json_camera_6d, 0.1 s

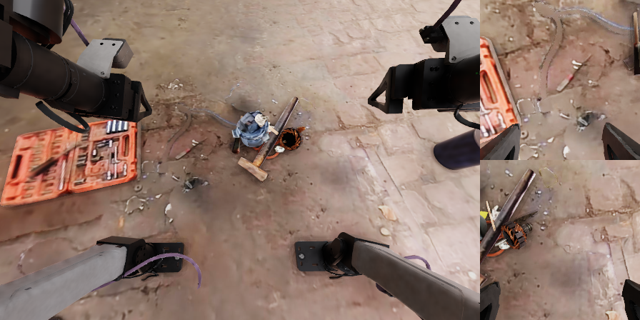R 293 -112 320, 0 -11 99, 100 -3 0, 90. L -218 -103 353, 8 -2 100, 99 12 -7, 58. Camera 554, 0 -38 -92
{"right": {"position": [0.293, -0.112, 0.320], "rotation": [-0.026, -0.994, -0.110, 1.000, -0.026, 0.001], "gripper": 0.090}, "left": {"position": [-0.218, -0.103, 0.353], "rotation": [0.113, -0.993, -0.031, 0.991, 0.115, -0.074], "gripper": 0.058}}

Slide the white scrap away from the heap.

{"right": {"position": [0.293, -0.112, 0.320], "rotation": [-0.026, -0.994, -0.110, 1.000, -0.026, 0.001], "gripper": 0.090}, "left": {"position": [-0.185, -0.109, 0.375], "rotation": [0.145, -0.989, -0.005, 0.987, 0.144, -0.074], "gripper": 0.058}}
